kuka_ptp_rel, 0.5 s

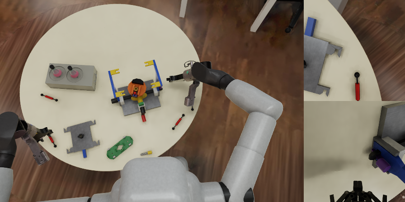R joints 93 34 -127 -66 -38 -35 -1, 556 -142 62, 27 50 -83, -11 87 49, 0. L joints 1 84 10 -90 23 -57 -70, 323 501 83, 1 0 -100, -48 87 -1, 33. Camera 63 -4 1176, 33 -2 -94, -11 -99 -2

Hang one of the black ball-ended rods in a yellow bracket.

R: PTP_REL {A1 6.03, A2 1.04, A3 -3.91, A4 -7.59, A5 15.09, A6 -2.90, A7 26.57}
L: GRIP(31.6)
